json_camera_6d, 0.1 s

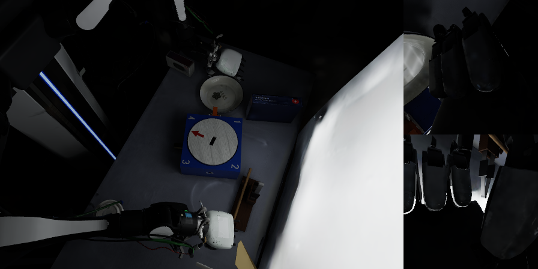R 21 270 794, -1 -14 99, -97 -25 -5, 45, tips 43 108 72, 47 37 79, 26 77 10, 41 75 -2, 54 74 -18. L 101 -248 1121, -5 61 79, 97 22 -11, 88, tips 34 -126 78, 35 -11 82, 23 -72 14, 36 -75 1, 53 -72 -12. Camera 948, 0 -41 -91
{"right": {"position": [0.021, 0.270, 0.794], "rotation": [-0.259, 0.957, 0.129, -0.966, -0.255, -0.046], "gripper": 0.045, "thumb": [0.043, 0.108, 0.072], "index": [0.047, 0.037, 0.079], "middle": [0.026, 0.077, 0.010], "ring": [0.041, 0.075, -0.002], "little": [0.054, 0.074, -0.018]}, "left": {"position": [0.101, -0.248, 1.121], "rotation": [0.247, -0.757, 0.605, 0.968, 0.225, -0.115], "gripper": 0.088, "thumb": [0.034, -0.126, 0.078], "index": [0.035, -0.011, 0.082], "middle": [0.023, -0.072, 0.014], "ring": [0.036, -0.075, 0.001], "little": [0.053, -0.072, -0.012]}}

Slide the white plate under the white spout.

{"right": {"position": [0.046, 0.279, 0.798], "rotation": [-0.317, 0.943, 0.106, -0.948, -0.311, -0.064], "gripper": 0.042, "thumb": [0.043, 0.108, 0.072], "index": [0.047, 0.037, 0.079], "middle": [0.026, 0.077, 0.010], "ring": [0.041, 0.075, -0.002], "little": [0.054, 0.074, -0.018]}, "left": {"position": [0.091, -0.232, 1.116], "rotation": [0.244, -0.742, 0.624, 0.967, 0.232, -0.103], "gripper": 0.094, "thumb": [0.034, -0.126, 0.078], "index": [0.035, -0.012, 0.082], "middle": [0.023, -0.072, 0.014], "ring": [0.036, -0.075, 0.001], "little": [0.053, -0.072, -0.012]}}
